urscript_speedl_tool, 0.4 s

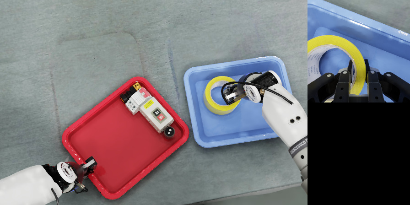R 247 1123 356, -17 94 29, 86 0 50, 23. L -193 1129 98, 21 96 16, 78 -27 57, 18. Camera 1159, 0 96 26, 100 0 0

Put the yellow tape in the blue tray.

speedl(in_tool([-0.001, 0.000, 0.001, 0.00, 0.00, 0.00]), a=5) # right
rq_move(255) # right
speedl(in_tool([0.002, -0.002, -0.001, 0.00, 0.00, 0.02]), a=5) # left
rq_move(255) # left
